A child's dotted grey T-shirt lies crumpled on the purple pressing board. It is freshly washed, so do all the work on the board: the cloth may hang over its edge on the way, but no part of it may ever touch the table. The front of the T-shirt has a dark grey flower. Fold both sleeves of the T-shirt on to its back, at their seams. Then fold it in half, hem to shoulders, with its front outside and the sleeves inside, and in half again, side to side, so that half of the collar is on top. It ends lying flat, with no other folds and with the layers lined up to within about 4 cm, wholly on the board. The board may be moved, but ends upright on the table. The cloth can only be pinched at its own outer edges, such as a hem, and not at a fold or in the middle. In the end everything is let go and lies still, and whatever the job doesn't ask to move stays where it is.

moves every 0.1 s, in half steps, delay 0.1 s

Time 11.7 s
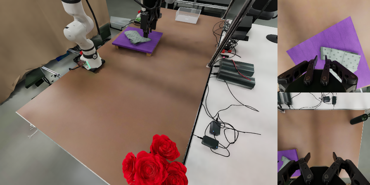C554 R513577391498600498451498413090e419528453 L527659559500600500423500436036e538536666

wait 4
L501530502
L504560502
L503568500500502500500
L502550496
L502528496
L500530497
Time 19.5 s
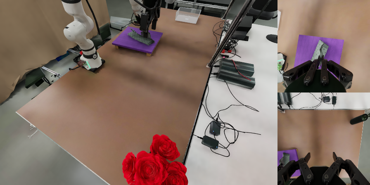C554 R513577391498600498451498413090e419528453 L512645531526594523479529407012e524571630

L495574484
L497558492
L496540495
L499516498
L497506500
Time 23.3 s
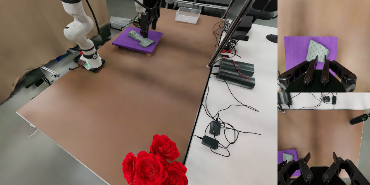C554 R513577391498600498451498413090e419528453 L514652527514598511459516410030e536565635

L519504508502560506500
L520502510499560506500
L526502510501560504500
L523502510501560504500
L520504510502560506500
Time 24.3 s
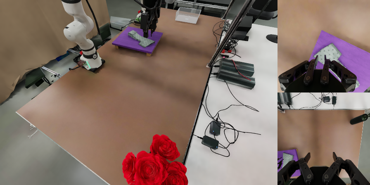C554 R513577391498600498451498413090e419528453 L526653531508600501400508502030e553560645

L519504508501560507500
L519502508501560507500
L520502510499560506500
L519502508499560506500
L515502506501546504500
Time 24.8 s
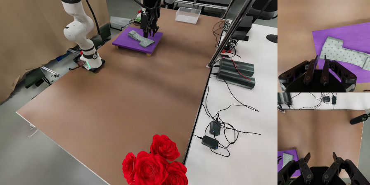C554 R513577391498600498451498413090e419528453 L532654533502600500417502556030e560562647

L512502506501532504500
L502500503501516502500
hold
hold
hold
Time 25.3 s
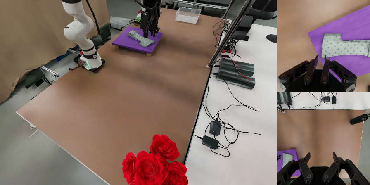C554 R513577391498600498451498413090e419528453 L534655534500600501430499571030e562563648

hold
hold
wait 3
L476520483505510494500
L452540464510518487500
L433554446514520482500
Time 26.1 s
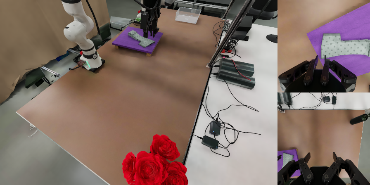C554 R513577391498600498451498413090e419528453 L531657533502600503434500575030e560566645

L440548446512520483500
L465540459510516487500
L476542466508512491500
L487540480503506495500
L495532491
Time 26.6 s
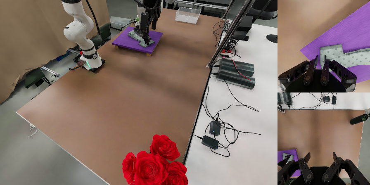C554 R513577391498600498451498413090e419528453 L519669524515598511445499583030e541581629

L506512498500500500470
L506500498498500501470
L498496497500502500473
L496498498500502500483
L499498498500500500488
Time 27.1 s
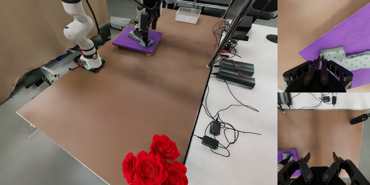C554 R513577391498600498451498413090e419528453 L518674523516598511445500584012e539584628

L500498497500500500488
L499498498500500500488
hold
hold
hold
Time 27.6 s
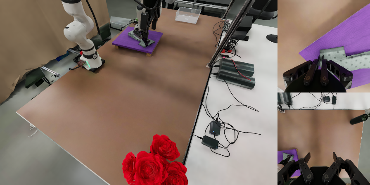C554 R513577391498600498451498413090e419528453 L518674522516598511445500584012e538583628

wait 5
L500480500
L500460500
L498428507
L493412513
L482402542489490499490
L472402568478478497490
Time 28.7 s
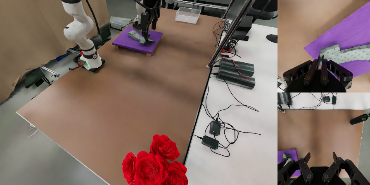C554 R513577391498600498451498413090e419528453 L517658524516598510444501583012e538574632

L466406593474474495490
L467406597474474495490
L462408585474474495490
L464408587474474495490
L469400580475474497490
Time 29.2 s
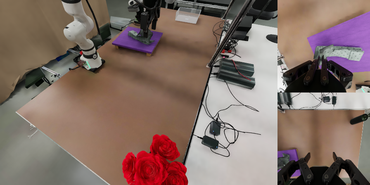C554 R513577391498600498451498413090e419528453 L508632544521597491427521564012e542544657

L475394568475476497490
L486436541486486498490
L494456528490490497490
L492454519488488501490
L493408531480480498490e560498537
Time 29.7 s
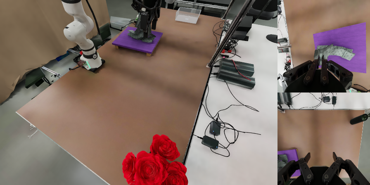C554 R513577391498600498451498413090e419528453 L503612557526595480418532547012e529528682

L486380541477476493490e575502535
L492360539474474495490
L500368533475474494490
L495372532474474493490
L511374537474474493490
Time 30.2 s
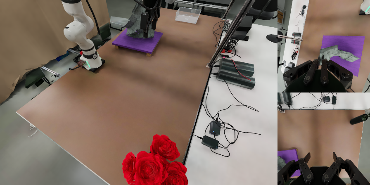C554 R513577391498600498451498413090e419528453 L500582565535588468412543519012e541528690

L531380539475474494490
L555402541476476496490
L562418540478480494490
L572434543478480494490
L577438544478480497490
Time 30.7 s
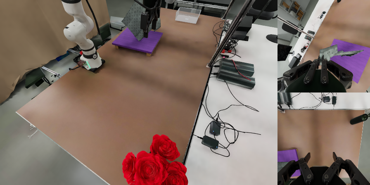C554 R513577391498600498451498413090e419528453 L511556576548578460413548490012e547529698

L573448542479482496490e556522533
L568456541481482495490e552522525
L562464538482484496490
L560464537482486496490
L565466541482486496490
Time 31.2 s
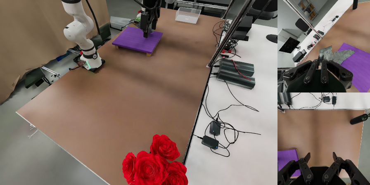C554 R513577391498600498451498413090e419528453 L529545586557570457418547468012e559534705

L565470541484484495490
L558474536485486497490e542528515
L554474534488488497490e545530508
L542480528492496499490
L536482520
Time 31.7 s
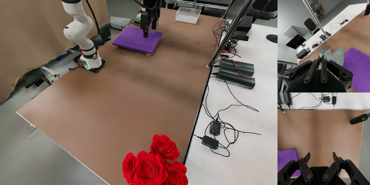C554 R513577391498600498451498413090e419528453 L544540595563564457423545454012e568539711

L532482518
L535482519
L529484518e526520497
L523486513e525520490
L509490505
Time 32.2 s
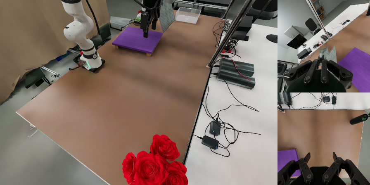C554 R513577391498600498451498413090e419528453 L552537600564564457423545454012e572543714

L506492501
L504492502
L504490502
L504490502
L504490502
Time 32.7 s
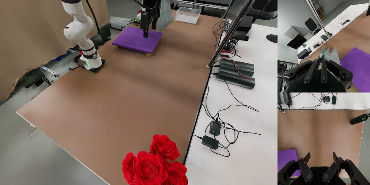C554 R513577391498600498451498413090e419528453 L553537600564564456423545454012e574545713

L501494502
hold
hold
hold
hold
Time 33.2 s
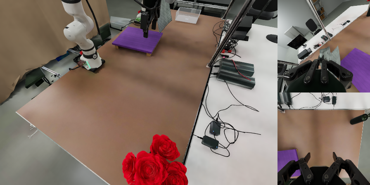C554 R513577391498600498451498413090e419528453 L553536600564563456424544453012e574545713

hold
hold
hold
hold
hold
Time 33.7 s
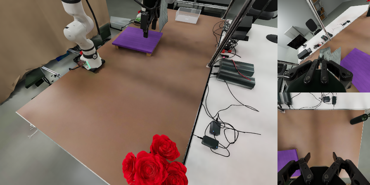C554 R513577391498600498451498413090e419528453 L553536600564563456424544453012e574545713

hold
hold
hold
hold
hold
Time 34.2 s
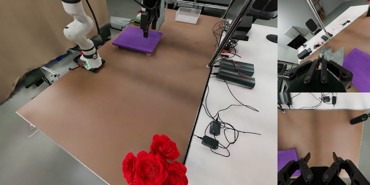C554 R513577391498600498451498413090e419528453 L553536600564563456424544453012e574545713

hold
hold
hold
hold
hold
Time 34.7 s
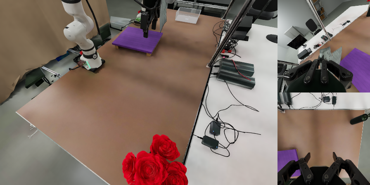C554 R513577391498600498451498413090e419528453 L553536600564563456424544453012e574545713

hold
hold
hold
hold
hold
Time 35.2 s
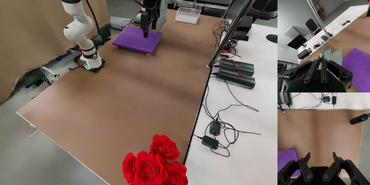C554 R513577391498600498451498413090e419528453 L553536600564563456424544453012e574545713

hold
hold
hold
hold
hold
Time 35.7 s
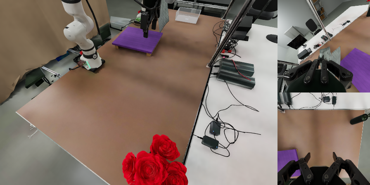C554 R513577391498600498451498413090e419528453 L553536600564563456424544453012e574545713

hold
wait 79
L485506497
L469512496
L444520493
L431522490
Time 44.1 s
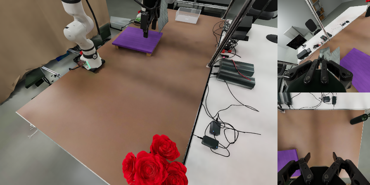C554 R513577391498600498451498413090e419528453 L550537600563563455423544453012e574544712

L426524489e477480457
L429526490e480482455
L428540483
L423548476502498499490
L418560470502496496490
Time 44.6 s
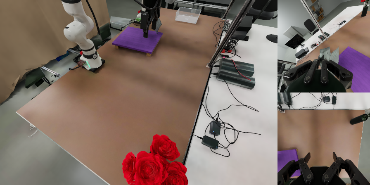C554 R513577391498600498451498413090e419528453 L530546596564563455424544453012e567539702

L417566468499496496490e450474453
L420572463500498497490e451478450
L422574459502500496490
L429578449501494492490
L427582443500492487490
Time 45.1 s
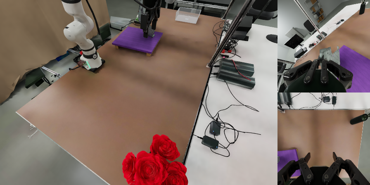C554 R513577391498600498451498413090e419528453 L509564587568560457427548452012e552532692

L428584440502492486490
L431584437503492488490
L435584436503492488490
L432586436500494487490
L429588441502494486490
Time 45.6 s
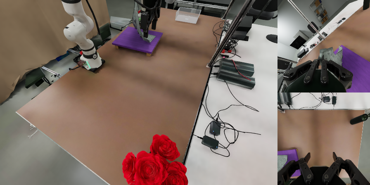C554 R513577391498600498451498413090e419528453 L490586572577550461437558449012e514527688

L430588446503494488490
L426588454503498490490
L420588463505502494490
L419586472505502494490e394584481
L419588472504500492490e398598476
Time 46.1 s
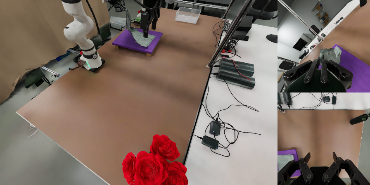C554 R513577391498600498451498413090e419528453 L470609561582542462443566450012e474543686

L414592478504504492490
L415590482506504495490
L424590481507506499490
L423594479508506501490
L434596483510508503490
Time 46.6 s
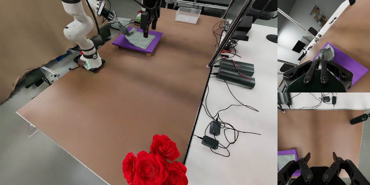C554 R513577391498600498451498413090e419528453 L447633557582540459444570456012e455565680

L445590482512508503490
L458586482514508505490
L457590480514508505490e484572470
L468574485511506501490e488564474
L475556487508504501490
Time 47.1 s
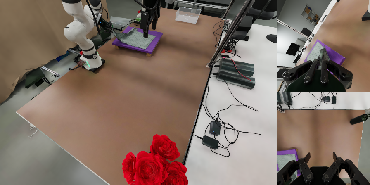C554 R513577391498600498451498413090e419528453 L433656553578546457440573469012e450580673

L491524492
L502508493
L506506498
L504508499
L506506498
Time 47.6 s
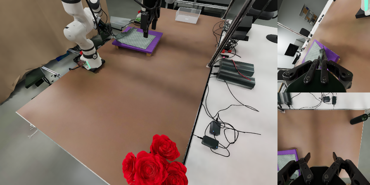C554 R513577391498600498451498413090e419528453 L430660552577547457439574471012e449586671

L506506498
L503506498
L500504497
hold
hold
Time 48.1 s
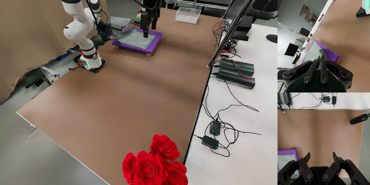C554 R513577391498600498451498413090e419528453 L431661552577547458439574471012e450586670

hold
hold
hold
hold
hold
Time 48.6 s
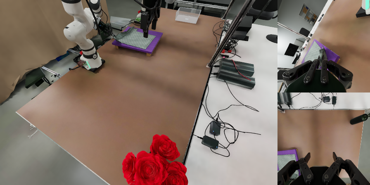C554 R513577391498600498451498413090e419528453 L431661552577548458439574471012e450586670

hold
hold
hold
hold
hold
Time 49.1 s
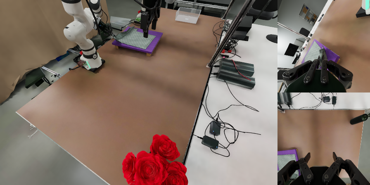C554 R513577391498600498451498413090e419528453 L431661552577548458439574471012e450586670

hold
hold
L487506493509498515490
L473514485522496531490
L476516476525494536490
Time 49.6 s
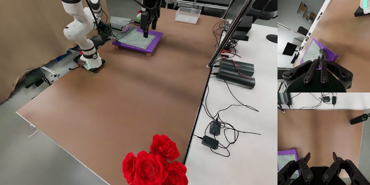C554 R513577391498600498451498413090e419528453 L429662552574555461434571474012e451586668

L483520475523494530490
L496542488514498515490
L511550491507498502490
L510532497
L500508497
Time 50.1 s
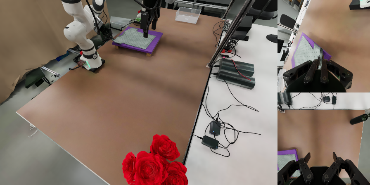C554 R513577391498600498451498413090e419528453 L429670547565571473424562481012e456588658

L494502502
L500504503
hold
hold
L501502502501500502520
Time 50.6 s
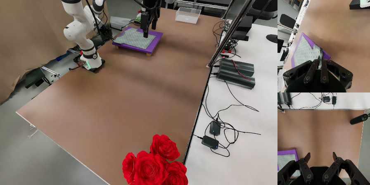C554 R513577391498600498451498413090e419528453 L428670547565571473424562481012e456589658

L501502502500500500520
L500502500500500500519
L499496498500500500511
L499494498
hold
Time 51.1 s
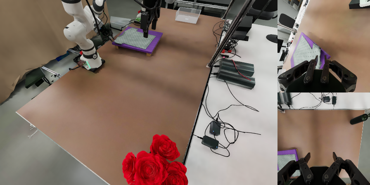C554 R513577391498600498451498413090e419528453 L428671547564572473423562481032e456589658

hold
hold
hold
hold
hold
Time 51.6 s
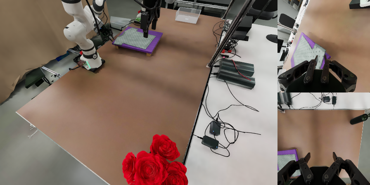C554 R513577391498600498451498413090e419528453 L428671547564572473424562481032e456589657

hold
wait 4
R500510516 L496492501501500504500
R497520532 L491484505503500510500
R496534559 L487470513508500519500
R491542570499498498500 L490464516510500523500
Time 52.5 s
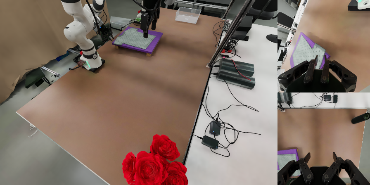C554 R513579394498600499452498413090e418527454 L427669547562574474422560482032e457587658

R491554589499496498460 L510466533507496522500
R489562597499496498460 L527472547505490519500e511410550
R490568607499498498460 L549476569502484519500e517396568
R488568608499498498460 L558474574499480518500
R488570611500496500468 L567478580500478520500
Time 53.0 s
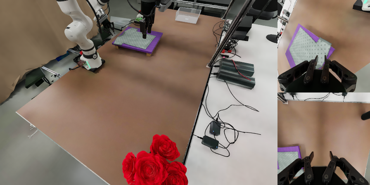C554 R511594421498600499454498411063e403522463 L432659558548586483413544477032e462564668

R488570611499496498478 L569476575500478520500
R481568609500498497487 L564480572499478518500
R471566609 L559484573498480517500
R460562608502498499500 L559492568500482516500
R455564608499496498500 L557494567500482516500
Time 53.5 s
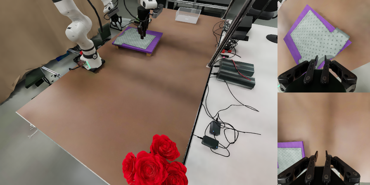C554 R505612451498600499457498410036e392521468 L449653577536593492414530459032e479541680

R447562605 L554496562500484516500e580450534
R440560602500498497500 L550500560498484514500e586456529
R434558597 L546504558498484514500
R433558596502496499500 L547506554498486514500
R428556597 L546508553500486513500
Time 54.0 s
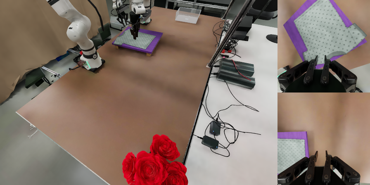C554 R490628478498600499460498408036e379522472 L462653592525597496418519445032e501529686

R427554595500498497500 L543510552500486513500
R422552592 L537512550499486511500
R418552590500498497500 L538514549499486511500
R418552590502496499500 L540516548499488511500
R421552590 L537514547500488513500e602510514
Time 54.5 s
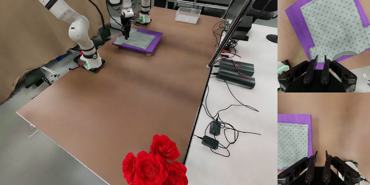C554 R472640500499600499463499407036e368524473 L472655603516599499424511436032e525526688

R421552590502498499500 L537514547500486513500e599516519
R418552590 L537514547500486513500
R418552590502498499500 L537514547499488511500
R421552590500496497500 L535514549499488511500
R438542574 L528510539497490510500
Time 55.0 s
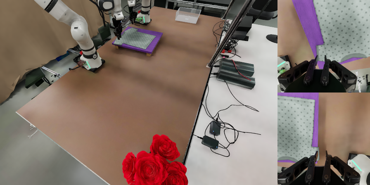C554 R448655527499600500467500406036e363526471 L484659616504600500433503426032e549530694

R455532553 L521508530499494508500
R482514522 L507504515
R495504506 L499502506
L496502501
L497502502
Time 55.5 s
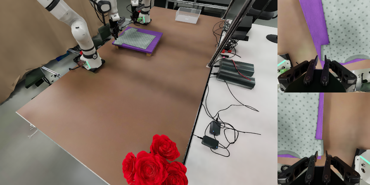C554 R440660536500600500467500406036e366525472 L487660620500600500436500423032e557533700

hold
hold
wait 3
R502532499 L503530500
R505562496 L507562499
R506568498 L507568499
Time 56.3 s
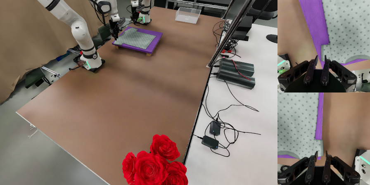C554 R440664535500600500467500406036e368524473 L488664621500600500436500423032e555532699

R507548502 L500548497
R502530503 L500530497
R500532503 L502530499
R501520502500500500464 L500518500500500500468
R502506503500500500464 L499506498500500500468
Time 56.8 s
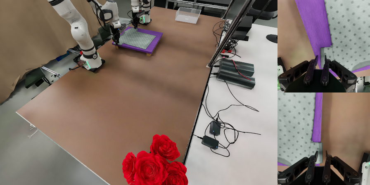C554 R440675535500600500467500406035e381522479 L489675621500600500436500423030e545529691

R502498503500500500467 L499498498500498500471
R498500501500500500477 L500498500500498500481
R498500501500500500486 L500500500501500502488
R498500501500500500489 L500500500501500502488
R500500500500500500489 L500500500500500500488
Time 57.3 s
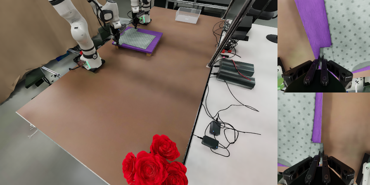C554 R441675535500600500467500406012e382522479 L488675621500600500436500423012e543528691

R500500500500500500489
Le509502498
Le509502498
hold
hold
